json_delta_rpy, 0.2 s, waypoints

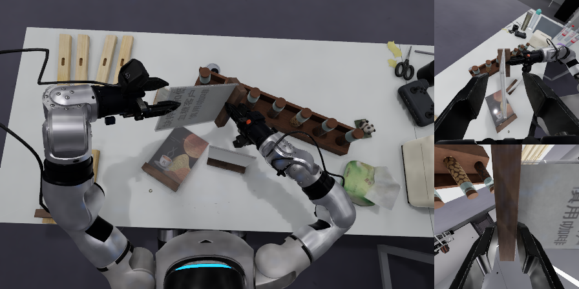R 379 -71 253, 77 53 -35, -30 79 53, 23. L 351 66 385, 31 -80 -51, -86 -47 21, 51. Camera 155 2 849, 20 -5 -98, -2 -100 5

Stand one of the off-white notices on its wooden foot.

{"right": {"position": {"x": 0.0, "y": -0.1, "z": -0.2}, "rotation": {"roll": 0.1, "pitch": 0.0, "yaw": 0.0}, "grip": 0.00}, "left": {"position": {"x": 0.2, "y": -0.3, "z": -0.6}, "rotation": {"roll": 0.2, "pitch": 0.0, "yaw": 0.3}}}
